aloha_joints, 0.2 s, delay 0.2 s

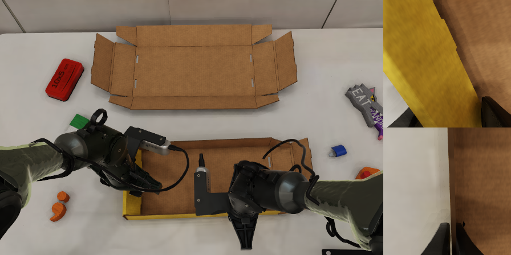R joints 56 101 -42 -5 34 -32, 153 -91 34, 1 0 -100, 100 4 1, 3. L joints -34 106 -46 -8 38 -5, 211 140 27, -8 -3 -100, -37 -93 6, 42. Camera -9 -11 857, 40 2 -92, 0 -100 -2
[-0.601, 1.856, -0.808, -0.146, 0.659, -0.090, 0.42, 0.978, 1.771, -0.734, -0.095, 0.586, -0.558, 0.03]

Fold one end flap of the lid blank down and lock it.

[-0.648, 1.849, -0.808, -0.029, 0.613, -0.654, 0.30, 0.968, 1.803, -0.724, -0.098, 0.557, -0.528, 0.00]
